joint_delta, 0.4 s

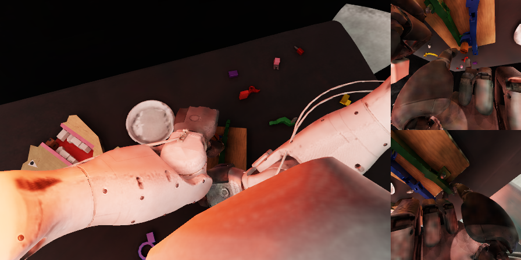R joints 102 -28 -51 117 -130 -2 -25, 287 -38 51, 26 -5 -96, -47 -88 -8, 10, tips -47 -84 193, -46 -102 194, -28 -77 96, -8 -81 89, 9 -88 81. L joints 108 -15 -44 103 -66 -24 -39, 410 -79 113, 5 -26 -96, 99 -13 8, 30, tips -53 73 195, -51 112 195, -29 79 95, -10 81 92, 9 87 82. Camera 186 62 801, 34 -14 -93, -37 -93 0

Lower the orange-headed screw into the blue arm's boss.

R500500500500500500500490t500500500 L490543453468524451521470t504507497i502494498
